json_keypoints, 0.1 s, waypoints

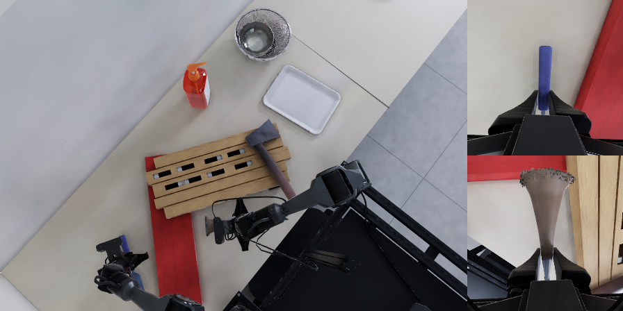R 194 66 108, 10 2 -99, 71 -70 6, 25. L 406 404 53, 15 -8 -99, -49 -87 0, 20. Camera 201 88 1340, 13 -15 -98, -76 -65 0
{"right": {"points": [181.3, 63.3, 227.0, 177.9, 81.6, 106.4, 209.5, 50.3, 108.9]}, "left": {"points": [388.4, 413.7, 170.9, 396.8, 386.7, 52.6, 416.2, 421.6, 52.7]}}

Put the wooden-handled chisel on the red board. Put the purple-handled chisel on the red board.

{"right": {"points": [176.2, 77.7, 202.5, 183.1, 88.9, 82.8, 197.5, 75.2, 84.1]}, "left": {"points": [388.7, 413.9, 170.0, 401.9, 396.3, 51.6, 411.5, 413.8, 51.8]}}
